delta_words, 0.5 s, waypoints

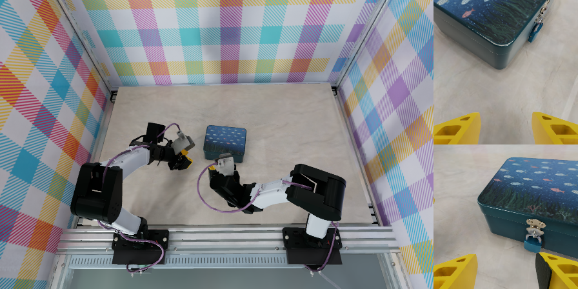R -11 875 418, -29 42 86, 96 10 27, 47. L -139 883 465, 64 73 25, 46 -9 -88, 41. Camera 966, -2 86 51, 100 3 0

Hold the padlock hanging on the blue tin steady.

R right 13 down 31 away 14 tipaway 2 cw 19 tipright 5 close 1 L left 41 up 13 away 4 tipaway 6 ccw 21 tipleft 1 close 8
